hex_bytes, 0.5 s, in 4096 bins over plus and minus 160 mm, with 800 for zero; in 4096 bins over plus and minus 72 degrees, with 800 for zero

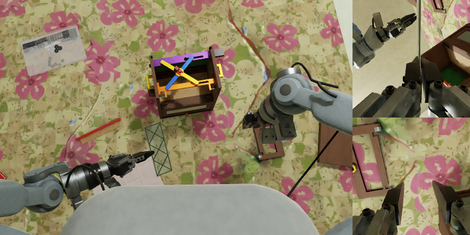R 234 1031 241, -14 99 -3, -98 -15 -10, 38. L -70 917 140, 88 29 38, -43 83 36, 3. Camera 1200, 0 97 26, 100 0 0

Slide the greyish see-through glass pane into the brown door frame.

7E45C6A3B8638047C7A317FA80B78D7F879686CFFF
